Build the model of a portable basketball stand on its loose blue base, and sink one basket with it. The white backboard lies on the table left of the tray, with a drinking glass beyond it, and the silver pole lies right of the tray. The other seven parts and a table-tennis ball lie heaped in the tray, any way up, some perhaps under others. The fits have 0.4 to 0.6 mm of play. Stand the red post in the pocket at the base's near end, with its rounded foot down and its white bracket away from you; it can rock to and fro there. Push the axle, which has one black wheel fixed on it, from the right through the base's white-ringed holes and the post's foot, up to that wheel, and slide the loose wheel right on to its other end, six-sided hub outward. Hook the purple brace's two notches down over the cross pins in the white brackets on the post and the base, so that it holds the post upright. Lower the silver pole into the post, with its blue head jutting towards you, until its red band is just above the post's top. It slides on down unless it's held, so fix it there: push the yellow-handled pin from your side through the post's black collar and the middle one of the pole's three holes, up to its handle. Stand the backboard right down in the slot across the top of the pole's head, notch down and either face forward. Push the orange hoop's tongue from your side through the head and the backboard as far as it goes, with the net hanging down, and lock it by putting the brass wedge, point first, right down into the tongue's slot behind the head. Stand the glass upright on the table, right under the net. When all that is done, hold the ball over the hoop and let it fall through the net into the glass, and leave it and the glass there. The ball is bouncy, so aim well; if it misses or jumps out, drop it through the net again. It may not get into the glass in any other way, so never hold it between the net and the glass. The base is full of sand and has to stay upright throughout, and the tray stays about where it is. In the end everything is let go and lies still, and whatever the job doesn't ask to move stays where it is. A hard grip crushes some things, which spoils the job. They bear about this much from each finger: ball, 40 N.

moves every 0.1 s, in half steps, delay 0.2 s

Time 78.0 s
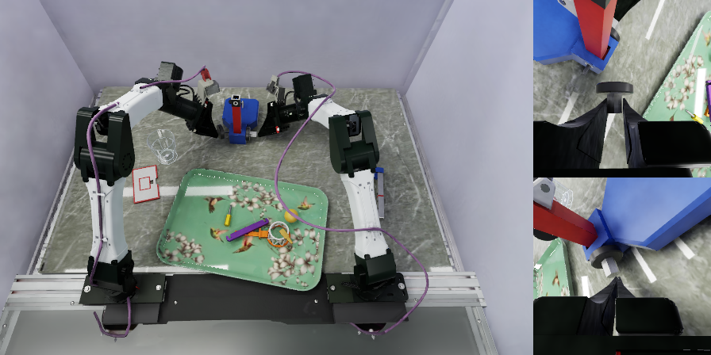C558 R499709427412545511541564565000 L467697417580559511534471410018

L485536532552546490490
L487532527547542488490
L489528528544540487490
L493526526540534486490
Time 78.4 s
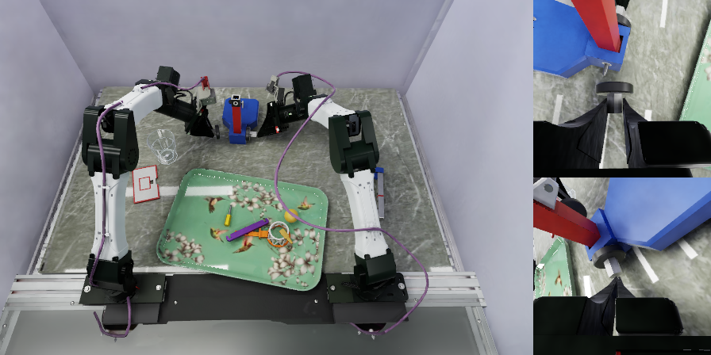C558 R499709427411545511541564565000 L464703422582556506512494401018

L495528526536528488490
L504524516525520488490
L514518514519516488490
L518512508511510489490
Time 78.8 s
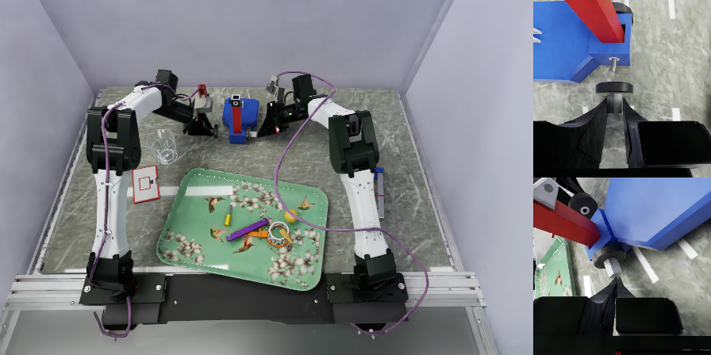C558 R499709427411545511541564565000 L463707425584554504498510401018

L521506505507508491490
L520506501503506492490
L516504502503504492490
L515506500501502491490
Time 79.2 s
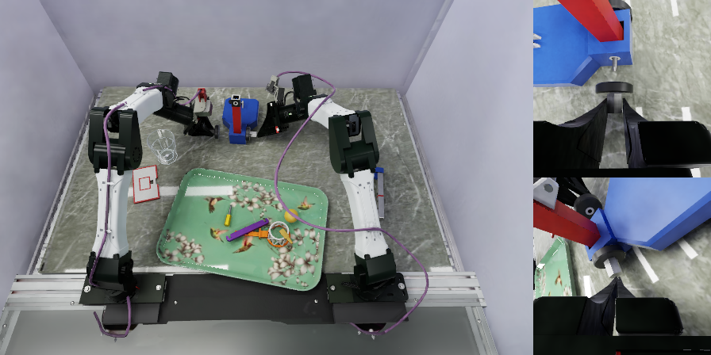C558 R499709427411545511541564565000 L464708426585553503494516401018

L515504500501502491490
L515506500501502491490
L514506497499502492490
L511508496498502494490
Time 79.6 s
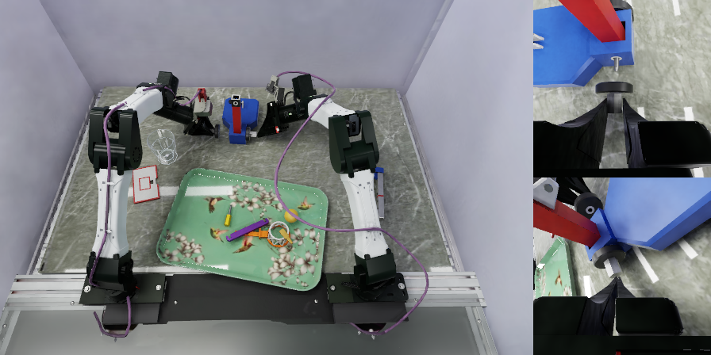C558 R499709427411545511541564565000 L464708427585552504494518402018

L508510493496502495490
L503514492
L500514494
L498510494
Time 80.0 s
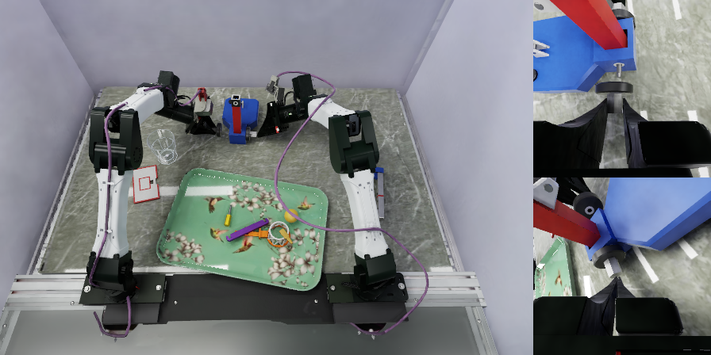C558 R499709427411545511541564565000 L466707427587549503493519402018

L499506496
hold
hold
hold
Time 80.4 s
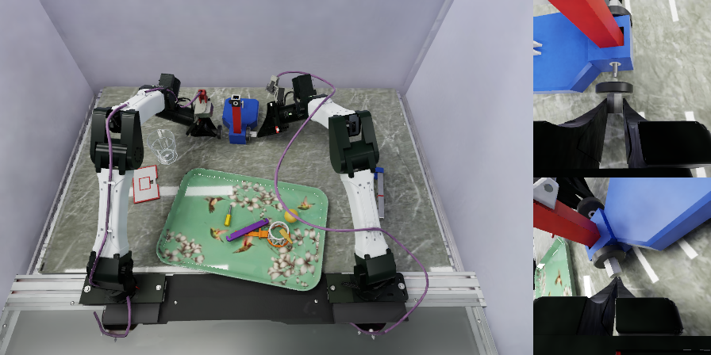C558 R499709427411545511541564565000 L466709427587549503493517402018

hold
L502498499
L506500500
L508498499
L511496500
L509494501
L507494502
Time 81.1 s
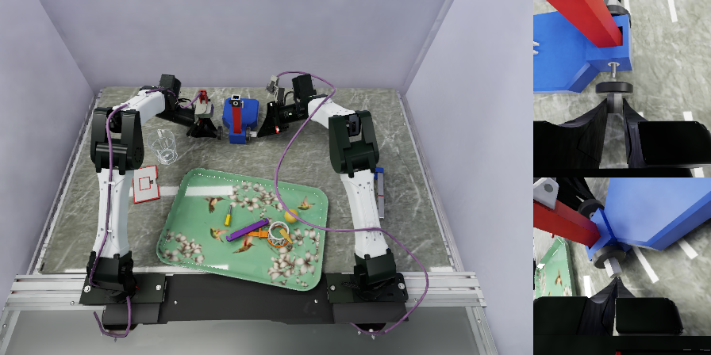C558 R499709427411545511541564565000 L466710426587549502494516401018

L503492503
L501492504
L501490504
L501490504
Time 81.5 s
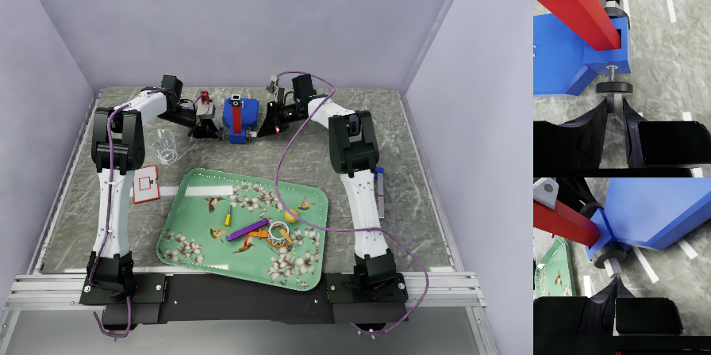C558 R499709427411545511541564565000 L467710426587549502493515401018

L501490504
L501492502
L499492503
L499492503
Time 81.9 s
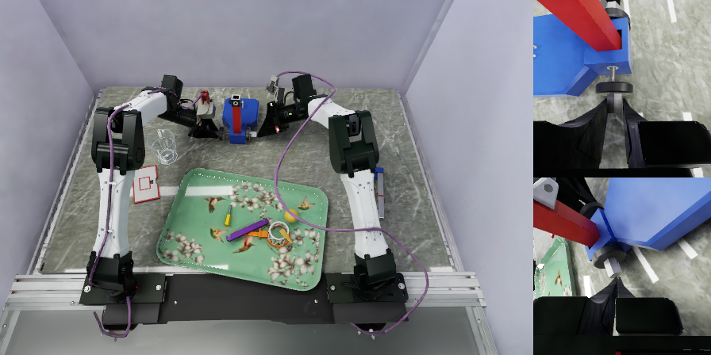C558 R499709427411545511541564565000 L467710426587549502493516401018

L497492503
L499492503
L499492503
L499492503
L499492503
L499492503
L499492503
L499492503
L499494503
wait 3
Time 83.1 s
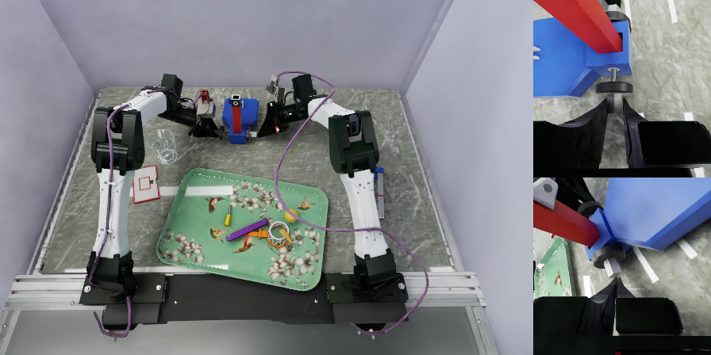C558 R499709427412545511541564565000 L467709426587549502493517402018

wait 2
L503500501501500502490
L504500500
L506500500
L509500501
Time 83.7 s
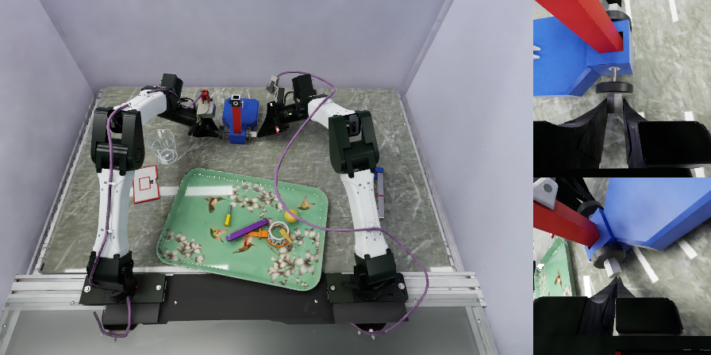C558 R499709427412545511541564565000 L467709426587550503493517402018

L507498502
L507498502
L505498502
L507498502
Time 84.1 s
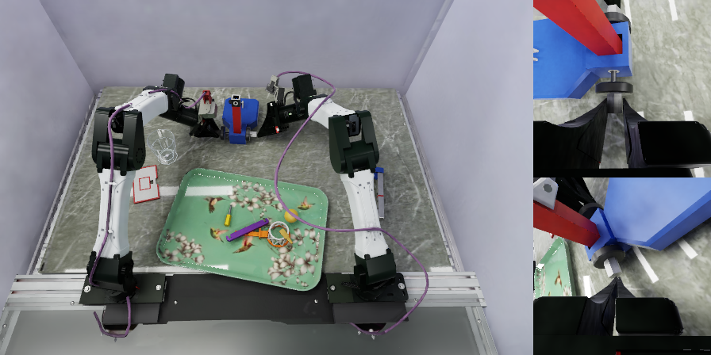C558 R499709427412545511541564565000 L468709426586550502493516402018

L509498501
L509498501
L508498499
L508498499
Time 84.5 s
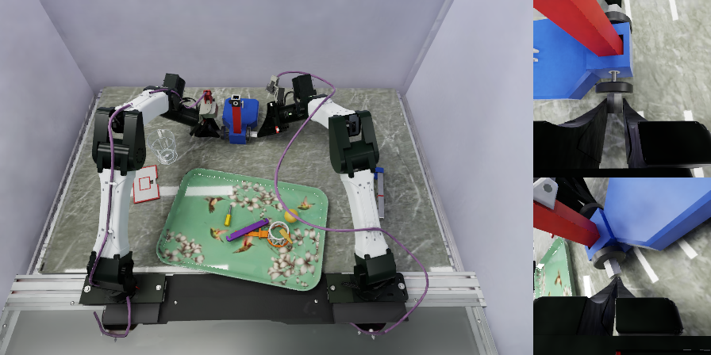C558 R499709427412545511541564565000 L469709426586550503494516402018

L508498499
L508498499
L508498499
L508498499
L508498499
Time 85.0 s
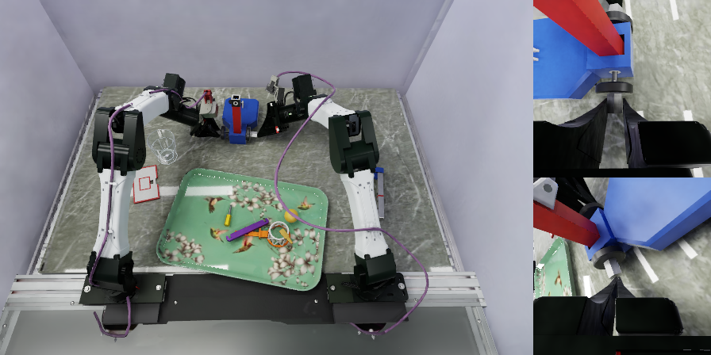C558 R499709427412545511541564565000 L469709427586551503494516402018

L508498499
L506498498
L506498498
L506498498
L504498499
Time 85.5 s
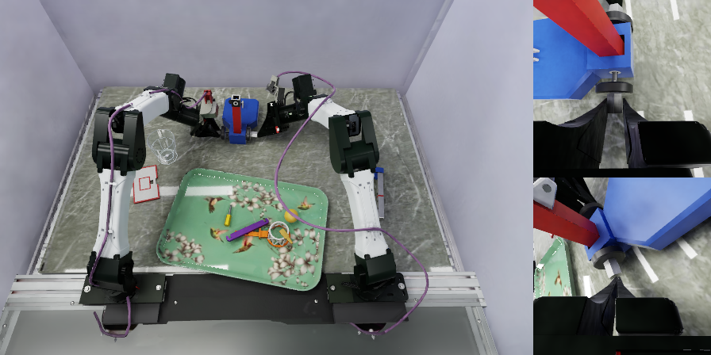C558 R500709427412545511541564565000 L469709427586551503494517402018

L504498499
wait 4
L500498500
L499498498
hold
L499496498
L499496498500500500490
L499494498
L501496497
L503496497
L503498497
L506498498
L506498498
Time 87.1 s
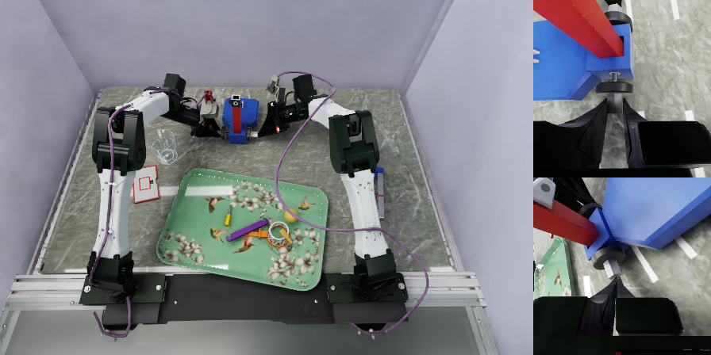C558 R500709427412545511541564565000 L469709426586551503494517402018

L506498498
L506498498
L506498498
L506498498
L506498498
L506498498
L506500498
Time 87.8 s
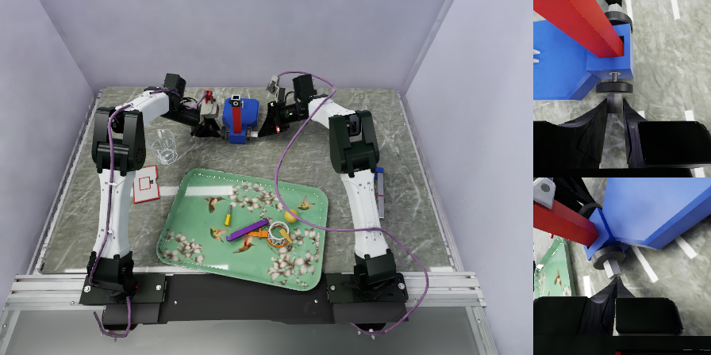C558 R500709427412545511541564565000 L469709426586551504494517402018

L506498498
L506500498
L504500499
L504500499
L504500499
L504498499
L504500499
hold
L494500500
L484502502500498500490
L477502502
L475502501
L471502503
L468502502
L470502501
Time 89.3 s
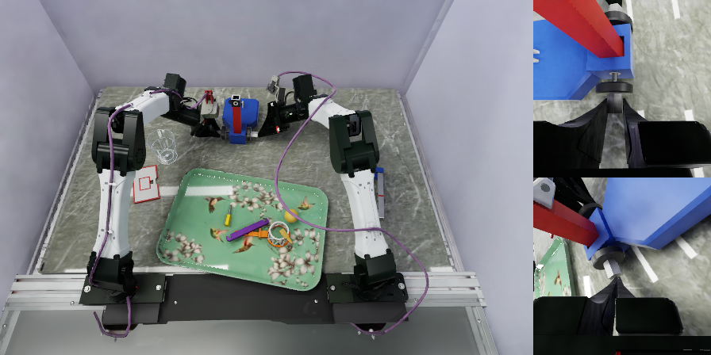C558 R500709427412545511541564565000 L469709426586551504494517402018

L470502501
L470502501
L470502501
L470502501
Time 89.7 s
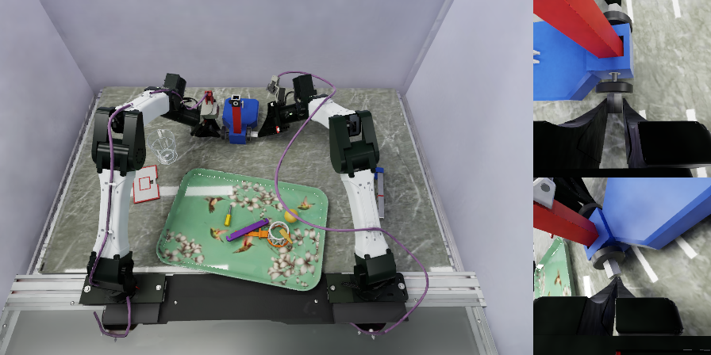C558 R500709427412545511541564565000 L469709426586551504493518402018

L470502501
L475502501
L478504504
L480504508
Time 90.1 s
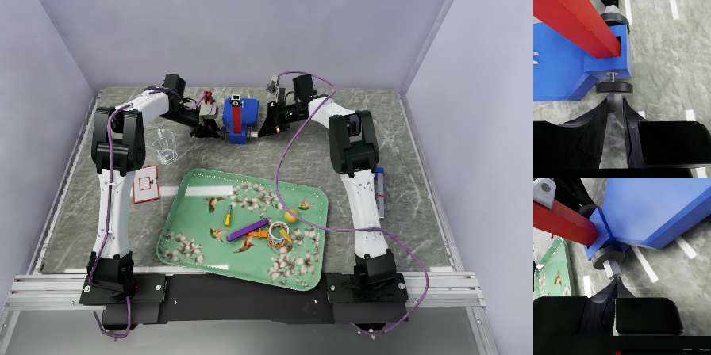C558 R500709427412545511541564565000 L469709425587550502493517402018

R503500503 L485506510
R506500504 L490504508
R506500504 L494504507
R505500502 L498504505
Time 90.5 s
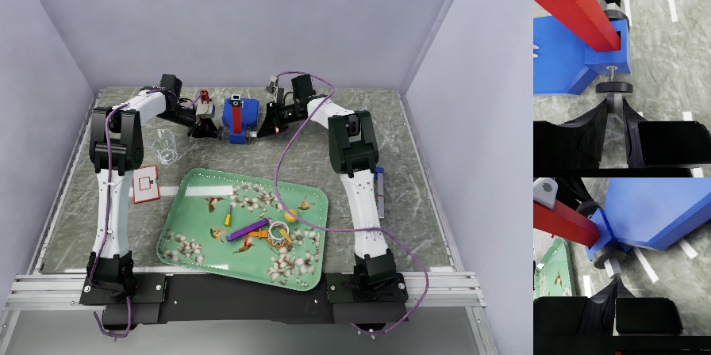C558 R499709426412545511541564565000 L467709426587549503494516401018

R503500503 L498504505
R503500503 L498504505
L498504505
L498504505
L500502504
L500502504
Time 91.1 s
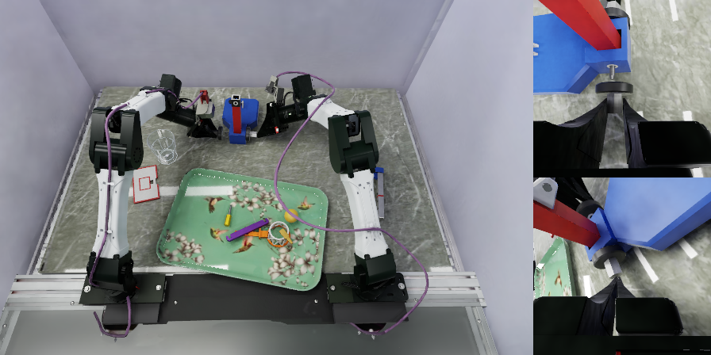C558 R499709426412545511541564565000 L466709426586550503494516401018

hold
hold
hold
hold
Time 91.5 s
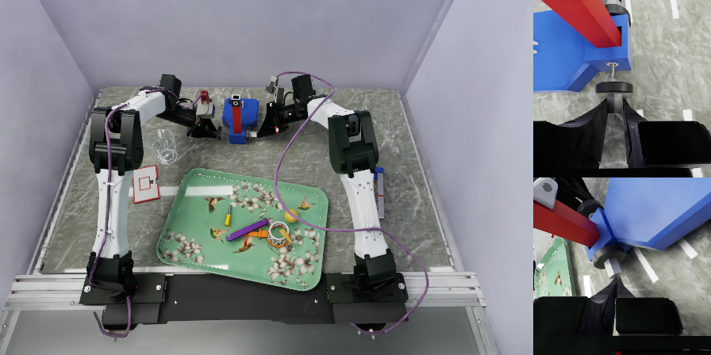C558 R499709426412545511541564565000 L466709426586551504495517402018

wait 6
L506502498
L512500497499504498490
L514500497
L514502497
L512508491495504498490
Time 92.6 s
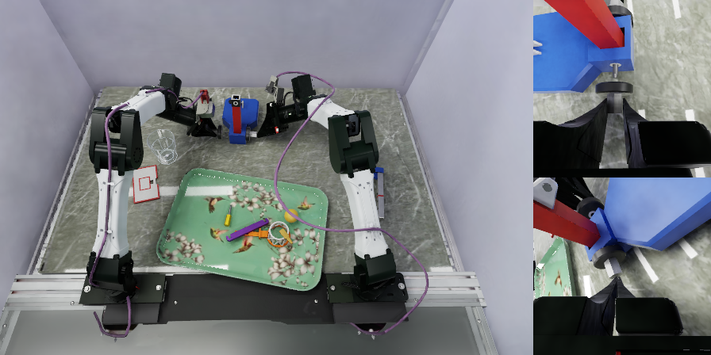C558 R499709426412545511541564565000 L466708427586551505495518402018

L513512489495504498490
L515512488495504498490
L514516486493504498490
L514516486493504498490
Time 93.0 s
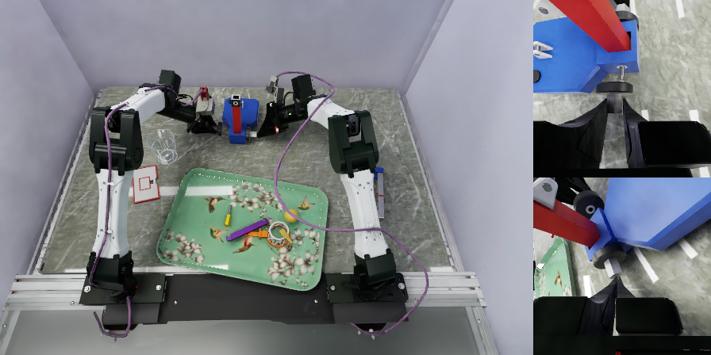C558 R499709426412545511541564565000 L466707428586551506495520402018

L511518485493502498490
L509518486493502498490
L509518486493502498490
L509518486493502498490
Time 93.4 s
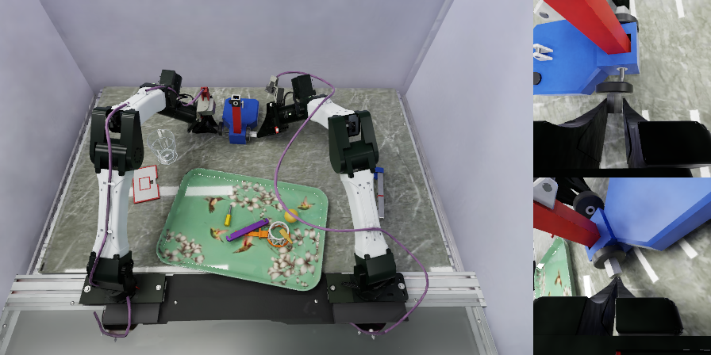C558 R499709426412545511541564565000 L467706428586550505494521402018

L508518486493502498490
L504518488493502498490
L500518489493500498490
L498516490493500498490
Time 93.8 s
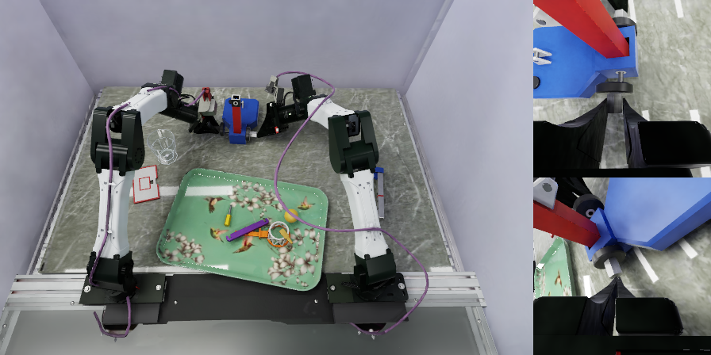C558 R499709426412545511541564565000 L468707428586550505493520402018

L499510492
hold
hold
L500496500
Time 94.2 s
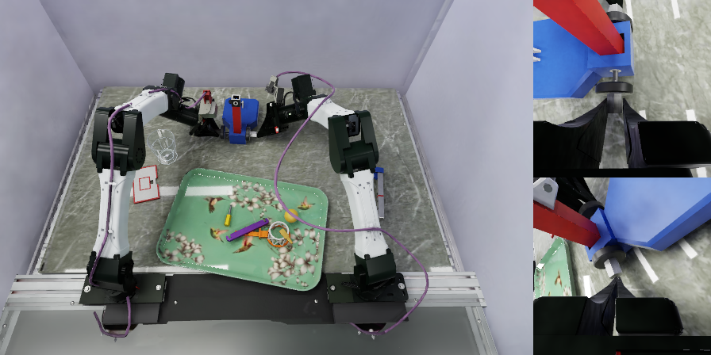C558 R499709426412545511541564565000 L468709427586551503493518402018

hold
hold
hold
hold
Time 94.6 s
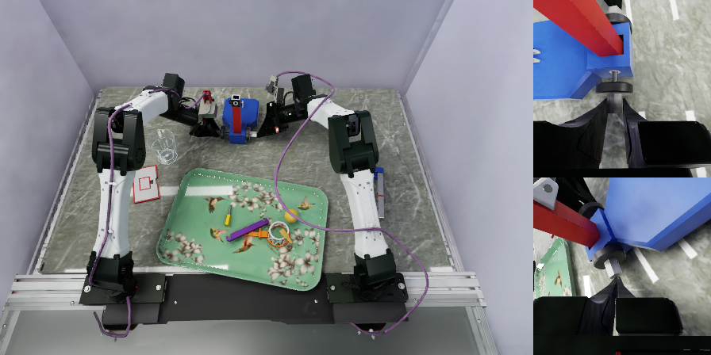C558 R499709426412545511541564565000 L468709426587550503493517402018

hold
L493500503
L486502503
L484502504
L483500505
L481500505
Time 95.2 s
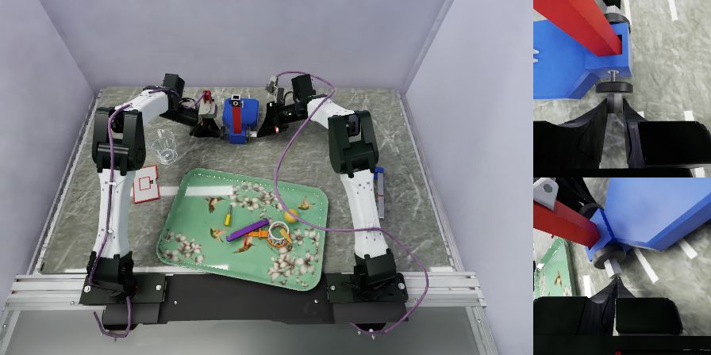C558 R499709426412545511541564565000 L468709426587550502493517402018

L479500506
L483496511
L488492513506500500490
L489488515507500502490
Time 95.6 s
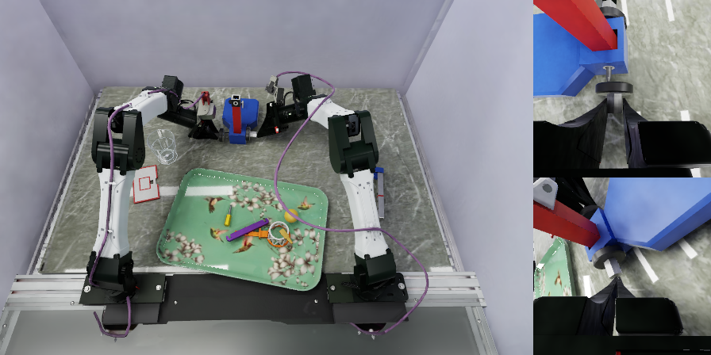C558 R499709426412545511541564565000 L467711425587550501493514401018

L491488514509500501490
L491488514509500501490
L491490514506498500490
L494492511506498500490
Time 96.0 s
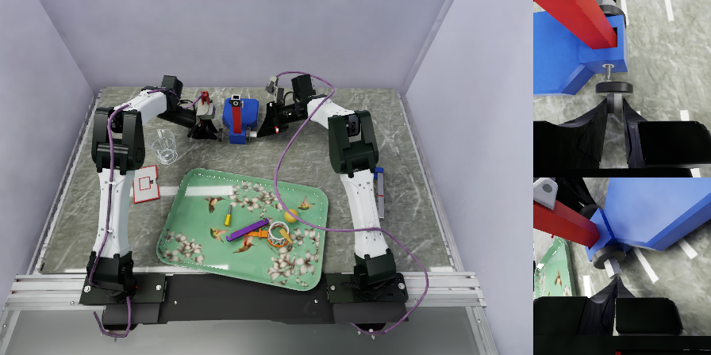C558 R499709426412545511541564565000 L466710425586550501493514401018

L497492510
L500494506
L501494504
L503496501
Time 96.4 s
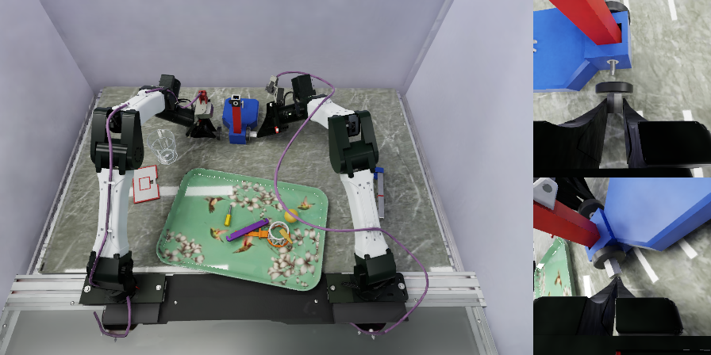C558 R499709426412545511541564565000 L465710426587550502493516402018

L502496499
hold
L501498497
L500498496
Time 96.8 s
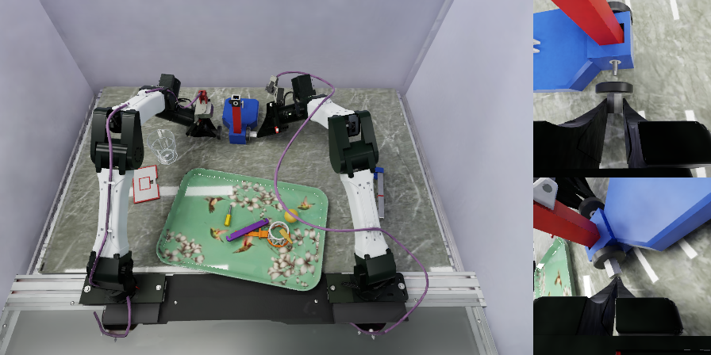C558 R499709426412545511541564565000 L465710427587550503493518402018

L500498496
L500498496
L500498496
L500498496
L500498496
L501496497
L502494499
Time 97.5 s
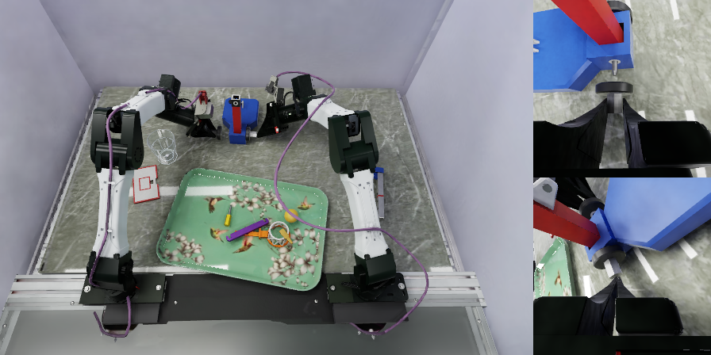C558 R499709426412545511541564565000 L465710427587550503493517402018

L501492502
L501492502
L501492502
L501492502
L501494502
L500494500
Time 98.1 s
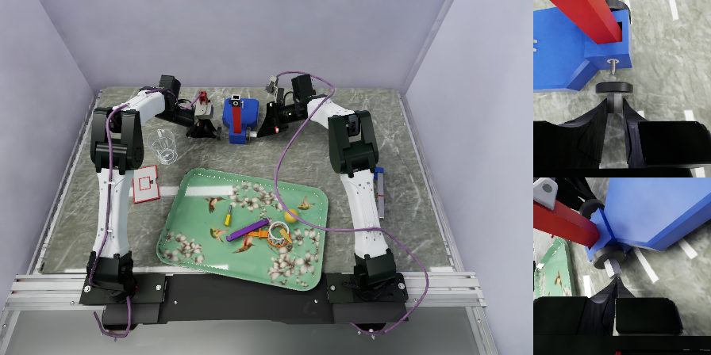C558 R499709426412545511541564565000 L465710426587550503493517402018

L500498500
hold
hold
hold
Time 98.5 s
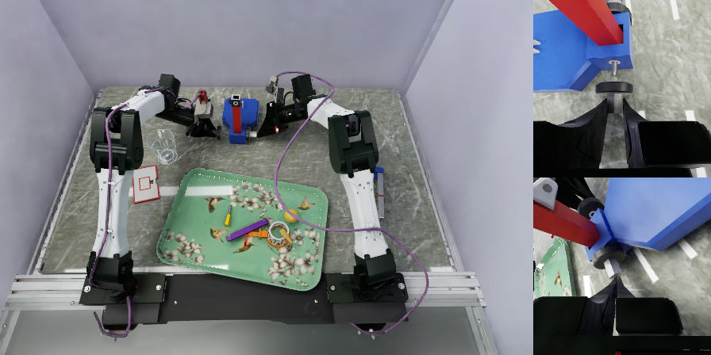C558 R499709426412545511541564565000 L465709427587550503493517402018

hold
L506500498
L510498498
L512498497
L511498500
L513498499
L513502499
L509504501
